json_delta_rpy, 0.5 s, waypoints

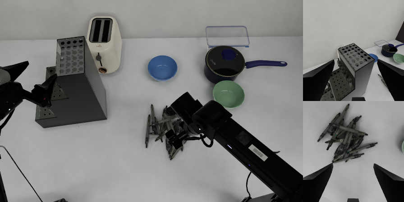R 267 -111 136, 23 8 -97, 55 -83 7, 88. L 334 288 404, 87 -42 -26, -43 -90 1, 88. Camera 0 0 902, 44 1 -90, 0 -100 -1

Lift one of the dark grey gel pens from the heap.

{"right": {"position": {"x": 6.8, "y": 24.0, "z": -3.7}, "rotation": {"roll": -0.2, "pitch": 7.2, "yaw": 4.1}}, "left": {"position": {"x": 30.1, "y": -1.3, "z": 1.9}, "rotation": {"roll": 0.1, "pitch": -0.3, "yaw": -2.1}}}
